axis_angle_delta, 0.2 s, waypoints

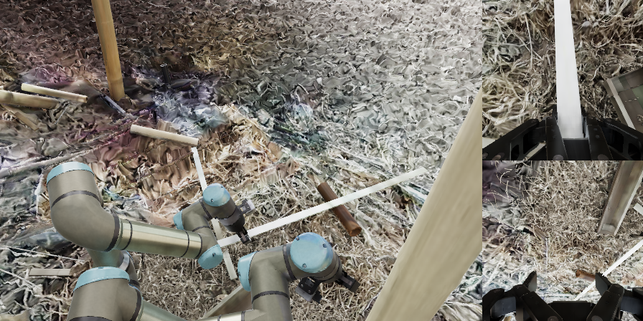R 373 -259 413, 50 -1 -86, 0 100 -1, 88. L 477 127 108, 33 -16 -93, -42 -91 0, 33. Camera -211 -458 1352, 54 48 -69, 66 -75 0

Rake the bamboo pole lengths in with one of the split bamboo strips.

left position: -0.1 0.0 -0.1; rotation: 0.08 0.37 -0.93 0.5; gripper: 0.0
